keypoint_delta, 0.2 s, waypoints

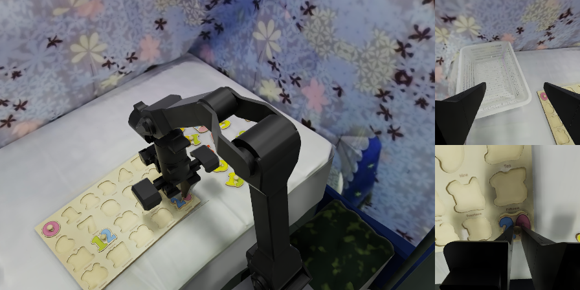R -98 668 448, 2 100 -1, 80 -1 60, 7. L -485 409 236, -45 64 62, 80 -1 60, 86. Camera 698, -2 74 67, 100 3 0

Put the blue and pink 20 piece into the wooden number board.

R500507500506500504494500495 L500500500
